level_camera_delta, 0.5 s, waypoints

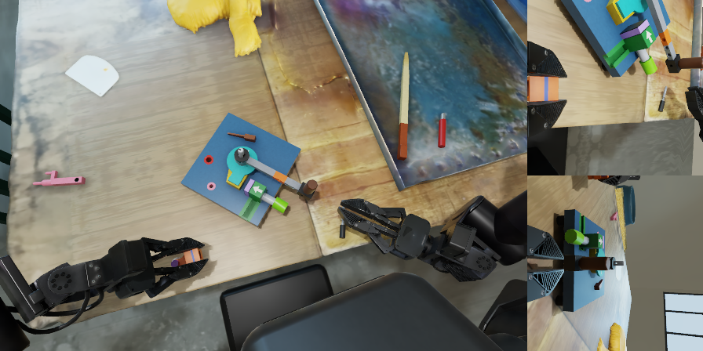R 175 610 129, -86 16 48, 48 -1 87, 11. L -136 622 32, 67 71 22, 33 -1 -95, 26. Camera 709, 0 95 32, 100 0 0

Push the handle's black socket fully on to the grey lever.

R456510524500500499501 L500500500501499501474
